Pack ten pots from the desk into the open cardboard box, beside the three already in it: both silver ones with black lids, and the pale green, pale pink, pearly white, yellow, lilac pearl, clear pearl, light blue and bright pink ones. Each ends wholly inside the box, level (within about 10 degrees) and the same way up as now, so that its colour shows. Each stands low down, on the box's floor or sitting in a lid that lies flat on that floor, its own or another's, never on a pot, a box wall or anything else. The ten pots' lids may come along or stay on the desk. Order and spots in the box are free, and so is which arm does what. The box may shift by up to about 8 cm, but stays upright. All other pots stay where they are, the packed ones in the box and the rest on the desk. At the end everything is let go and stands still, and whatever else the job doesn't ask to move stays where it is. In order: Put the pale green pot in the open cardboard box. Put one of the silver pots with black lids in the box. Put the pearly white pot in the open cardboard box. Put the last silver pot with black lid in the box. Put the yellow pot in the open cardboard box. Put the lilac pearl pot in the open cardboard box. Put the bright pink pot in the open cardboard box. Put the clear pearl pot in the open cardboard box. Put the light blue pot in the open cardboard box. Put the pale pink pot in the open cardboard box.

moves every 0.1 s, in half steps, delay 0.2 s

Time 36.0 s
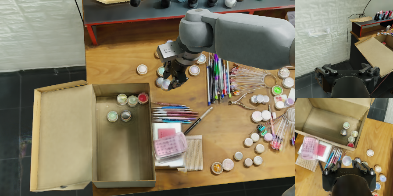C571 R512763350478597490460501592033e593642318 L362734279522559578596501472102e410703160

R448492467500482500500
R432490457500478502500e465510510
R458494476500486502500e486516509
R461504474500490502500
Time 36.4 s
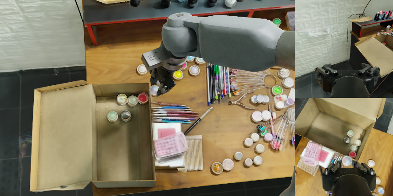C571 R503762344479597487449500586033e587642319 L362734279522559578596501472102e410703160

R450510470500486500500
R436510458500480500500
R458506476500488500500e479524511
R460512478500488500500e482534514
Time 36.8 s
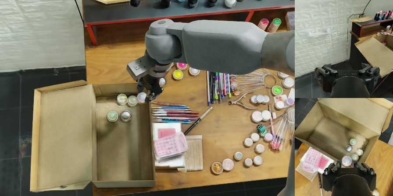C571 R493763338481597485441501581033e581646321 L362734279522559578596501472102e410703160

R451524472500486502500
R440528459500482502500
R461516474500490500500
R464524479500490500500e478540513
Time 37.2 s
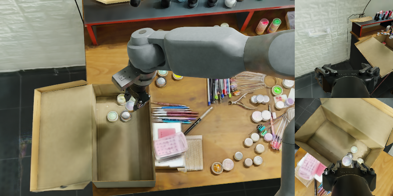C571 R485767332482597483434501575033e574652324 L362734279522559578596501472102e410703160

R458538480500488502500e475556517
R449550463498488501500
R468528478500492500500
R477536486500494502500e488546509
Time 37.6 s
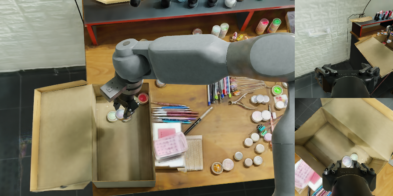C571 R477775327484597482429501570033e568660326 L362734279522559578596501472102e410703160

R476554490500494502500e489566512
R476566478
R483540486
R492532498
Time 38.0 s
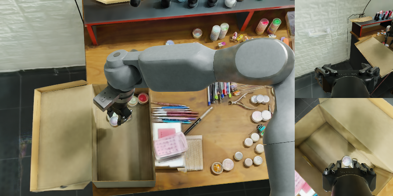C571 R473784324484597481426501568033e564668327 L362734279522559578596501472102e410703160

R499536504e503542505
R500538498e505546505
R497528495
R498520501
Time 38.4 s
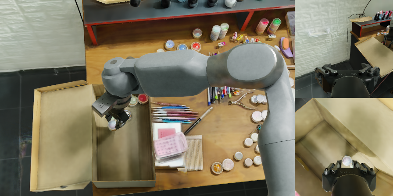C571 R473791324484597481426501568033e563675328 L362734279522559578596501472102e410703160

R498518501
R498516500
R498514500
R498512500
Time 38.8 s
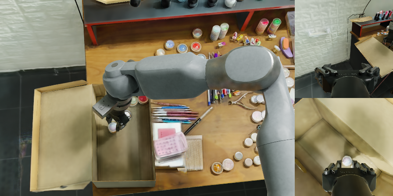C571 R473794325484597481427501568033e563678328 L362734279522559578596501472102e410703160

R498514500e502518500
R498514500e502520500
R497508497
hold
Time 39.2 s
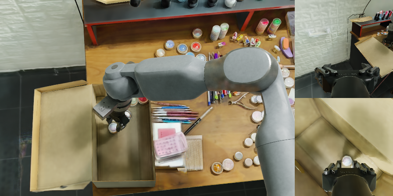C571 R472797324484597481427501568033e563680328 L362734279522559578596501472102e410703160

hold
hold
R500498500502498500516
R500496500502498500516
R500470500500500500512
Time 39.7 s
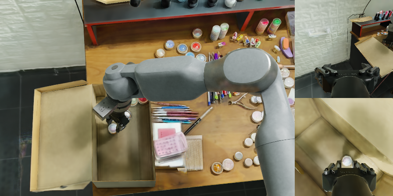C571 R472797324484597482426500568036e563680328 L362734279522559578596501472102e410703160

R499444504
R504412511
R511396515
R531396534
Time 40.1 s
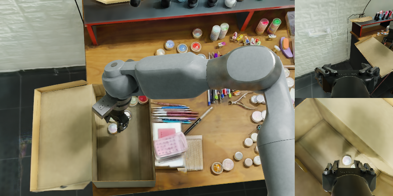C571 R473787324484597481426501567048e566675328 L362734279522559578596501472102e410703160

R547406546e562456498
R553432547e564476499
R548452540
R551462537
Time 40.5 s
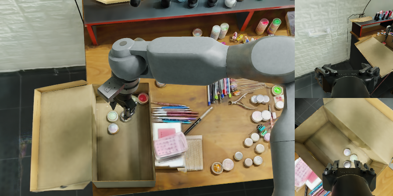C571 R481769333484597482427501568048e574666327 L362734279522559578596501472102e410703160

R531474526
R535484527
R550486530
R564482544
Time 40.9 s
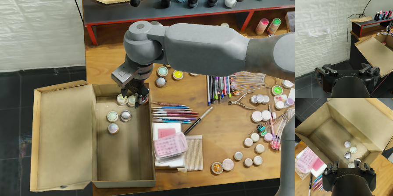C571 R489764338484597481426501567048e583663327 L362734279522559578596501472102e410703160

R539486528
R536492529
R547496536
R562496552
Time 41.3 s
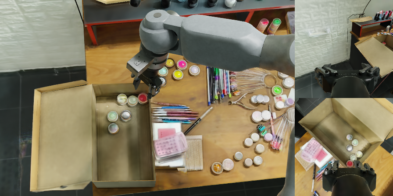C571 R500762345484597481426501567048e590662325 L362734279522559578596501472102e410703160

R539496534
R530502538
R534508549
R542512559
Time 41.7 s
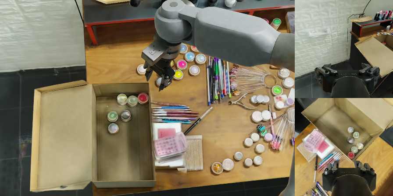C571 R507762352484597481426500567048e594662325 L362734279522559578596501472102e410703160

R530526556500504500500
R517540557
R507560541e469524511
R500568525e469526509
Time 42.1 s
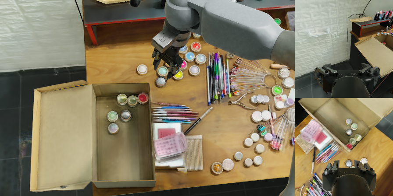C571 R513767364483597482427500568048e593666326 L362734279522559578596501472102e410703160

R500566516
R502544511
R501536504
R497534503
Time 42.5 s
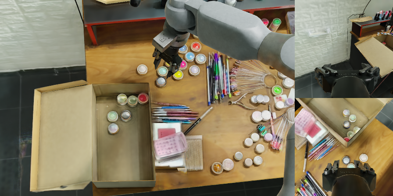C571 R514779367484597482427501569048e588671327 L362734279522559578596501472102e410703160

R499536498
R498530500
R500522500
R500518500
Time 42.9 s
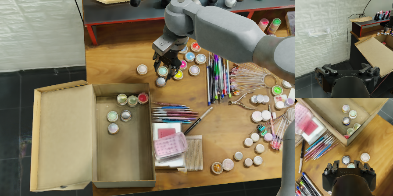C571 R513786368483597482428500569048e587675328 L362734279522559578596501472102e410703160

R500514500
R498514500
R498514500
R498512500
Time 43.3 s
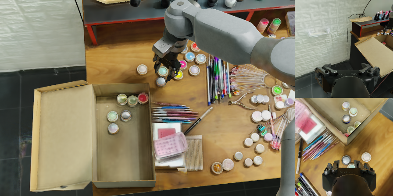C571 R513788368483597482428500569048e586677328 L362734279522559578596501472102e410703160

R498512500
R498508500
R499504498
Re494490501
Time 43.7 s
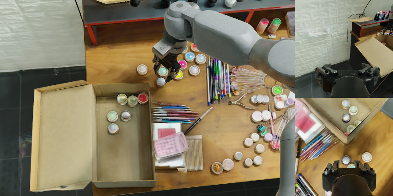C571 R513790368483597482428501569048e585678328 L362734279522559578596501472102e410703160

Re494490501
hold
R498496501
hold
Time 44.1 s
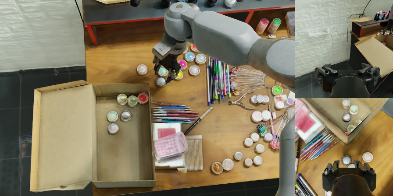C571 R513791368484597482428501569048e585677328 L362734279522559578596501472102e410703160

hold
hold
hold
hold
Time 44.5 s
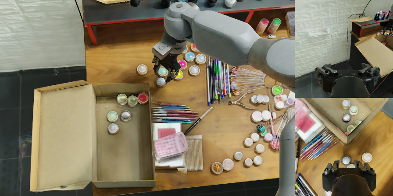C571 R513790368483597482427500568048e585677328 L362734279522559578596501472102e410703160

R502512500
R504520501
R504524499
R502522499
R500518500
R502516499
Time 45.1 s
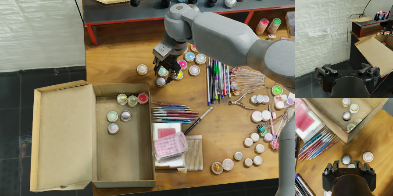C571 R513794368483597482427500569048e584679328 L362734279522559578596501472102e410703160

R502516499
R502516499
R502516499
R502510500
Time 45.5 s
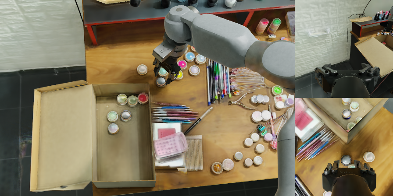C571 R514796368483597482427500569048e583680328 L362734279522559578596501472102e410703160

R500506500
hold
R500504498
R502504499
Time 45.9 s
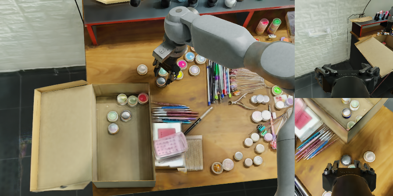C571 R513797368483597482427500569048e583681328 L362734279522559578596501472102e410703160

R502504499
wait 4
R500500500500500500494
R500500500500500500494
R500500500500500500488
R500500500500500500488
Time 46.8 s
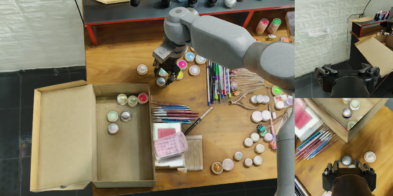C571 R514797368483597482427500568042e583681328 L362734279522559578596501472102e410703160

R500500500500500500488
R500500500500500500488
R500500500500500500488
R500500500500500500494
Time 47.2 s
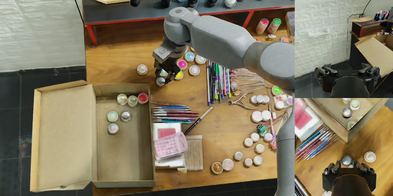C571 R514797368483597482427500568035e583681328 L362734279522559578596501472102e410703160

R500500500500500500494
R500476500500500500494
R500452500500500500504
R498416501
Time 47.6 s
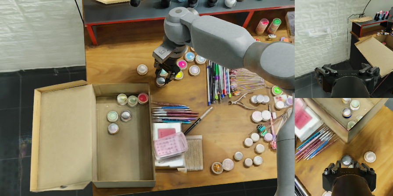C571 R514795368484597481427501568035e584678328 L362734279522559578596501472102e410703160

R498396501
R496386493
R496388483
R495432486
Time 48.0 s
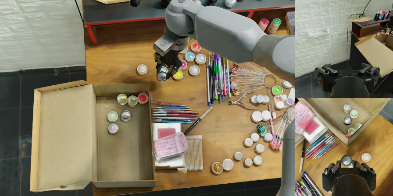C571 R514779367484597481427501568035e587671327 L362734279522559578596501472102e410703160

R497474497
R501498496
hold
hold
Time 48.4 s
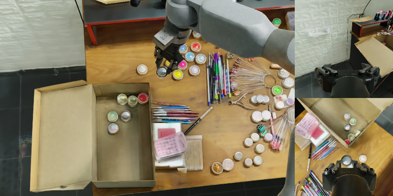C571 R513770366483597482427500568035e590665326 L362734279522559578596501472102e410703160

hold
hold
R494478482
R488456464
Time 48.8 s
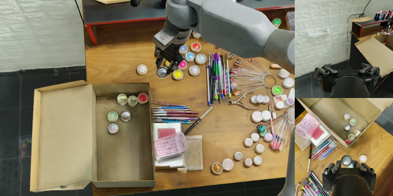C571 R514770365483597482427501569035e591663326 L362734279522559578596501472102e410703160

R473456448
R463470440
R457482437
R455488440
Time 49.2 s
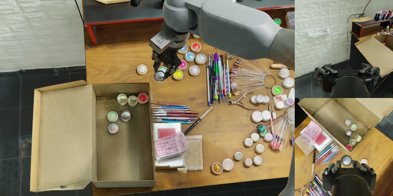C571 R510763356484597482428501569035e592660325 L362734279522559578596501472102e410703160

R450496441
R448500441
R462498460
R464504463
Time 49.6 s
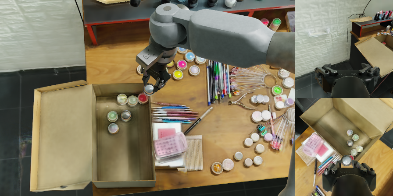C571 R500762344484597482427501569035e589658325 L362734279522559578596501472102e410703160

R457514457502498500500
R448518441
R465514457
R471526464e484532508
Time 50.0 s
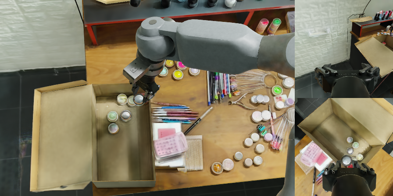C571 R492764336484597482427500568035e584659326 L362734279522559578596501472102e410703160

R467544464e481544512
R462554450
R475534467
R486542482
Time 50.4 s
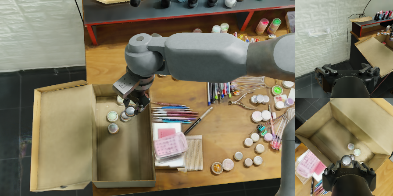C571 R486772328484597482427500568035e580665327 L362734279522559578596501472102e410703160

R488560489
R492574482
R495552488
R497542495
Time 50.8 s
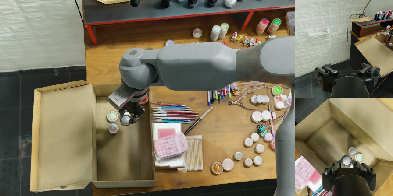C571 R484782326483597482427500568035e577670328 L362734279522559578596501472102e410703160

R498540501
R500540498
R499532498
R496524499
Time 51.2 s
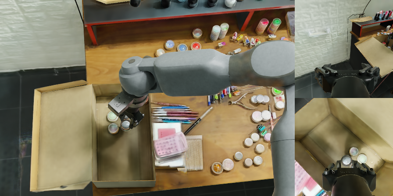C571 R484790325484597482427500568035e575675329 L362734279522559578596501472102e410703160

R496520499
R496518499
R498516500
R498514500
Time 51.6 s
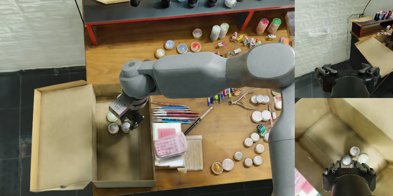C571 R484793326484597482427500568035e574678329 L362734279522559578596501472102e410703160

R496514499
R497514497
R497510497
R498506500
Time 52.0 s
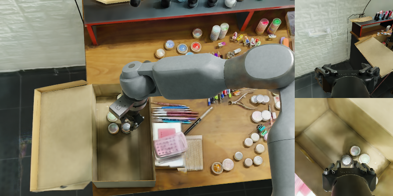C571 R484796325484597482427500568035e574679329 L362734279522559578596501472102e410703160

hold
hold
hold
hold
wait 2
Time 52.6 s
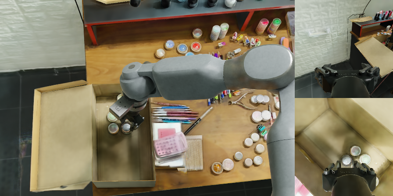C571 R484797325484597482427500568035e573680329 L362734279522559578596501472102e410703160

hold
R498498500500498500515
R500496500500498500515
R500470500498500500511
R500446500
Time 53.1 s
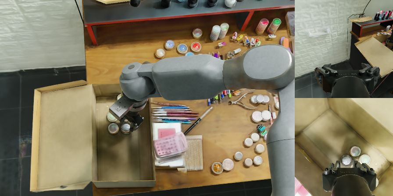C571 R483797325484597482426500567046e574679329 L362734279522559578596501472102e410703160

R499414506
R504398507
R515390524502498500500
R525394535
